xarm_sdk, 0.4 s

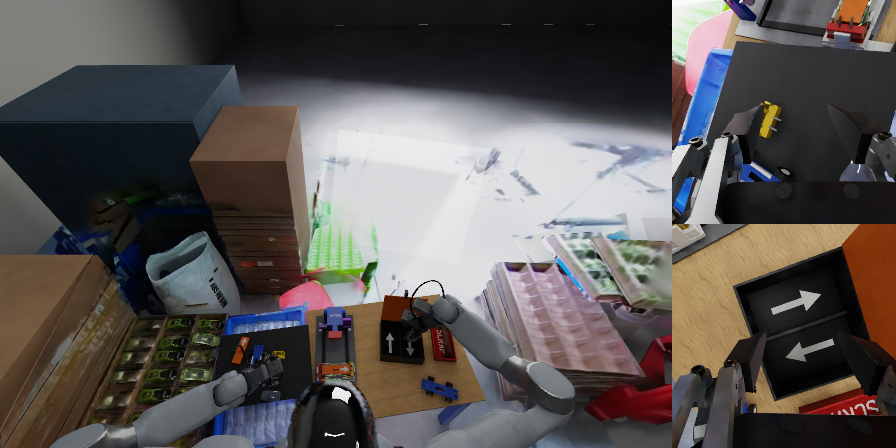R 504 -292 215, 15 31 -94, 91 -42 0, 65. L 367 218 218, 52 -35 -78, -83 -42 -36, 61. Camera -68 -8 1436, 71 1 -71, 1 -100 0
right.set_servo_cartesian([503.8, -291.5, 215.1, 179.8, -20.1, 65.2])
right.set_gripper_position(558)
left.set_servo_cartesian([366.8, 218.0, 217.5, -155.1, -30.5, -76.7])
left.set_gripper_position(525)

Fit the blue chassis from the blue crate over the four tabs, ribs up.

right.set_servo_cartesian([504.0, -292.8, 214.8, 179.8, -19.9, 65.2])
right.set_gripper_position(563)
left.set_servo_cartesian([360.9, 265.5, 205.2, -161.1, -38.7, -51.0])
left.set_gripper_position(533)
